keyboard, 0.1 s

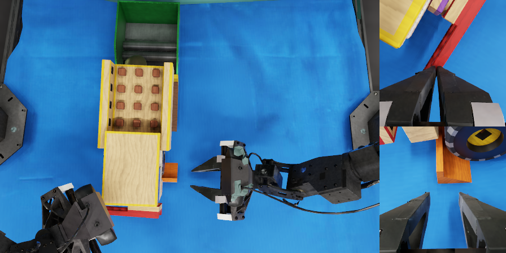R 30 632 25, -83 56 4, 5 0 100, 24. L -161 607 -45, 37 90 22, 47 2 -88, 0. Camera 681, 2 98 21, 100 -2 0

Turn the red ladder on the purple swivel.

L> f1
